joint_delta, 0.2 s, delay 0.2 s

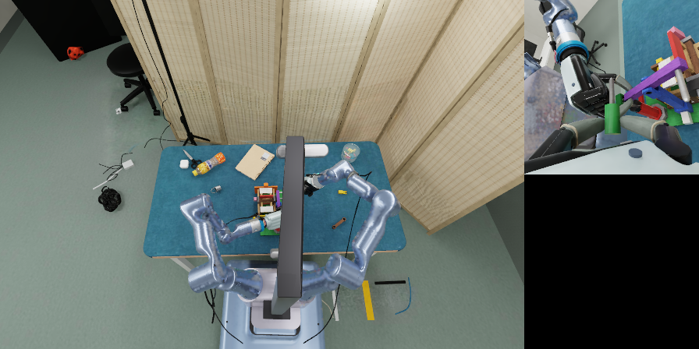R joints 71 -49 37 -83 120 51 242, 378 -99 253, -53 69 -49, 69 2 -72, 15, tips -6 77 131, -4 117 139, -12 86 85, -30 86 81, -49 91 78. L joints -79 -83 13 -109 73 66 87, 336 -27 161, 71 -9 -70, -4 -100 9, 13, tips -8 77 132, -6 115 139, 5 86 85, 23 87 81, 41 93 78. Camera -154 43 1403, 49 1 -87, -1 -100 -1

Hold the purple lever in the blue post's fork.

R483448467491449438524485t500500500i500500500r500500500l500500500 L500500500500500500500487t500499500i500500500m500500500
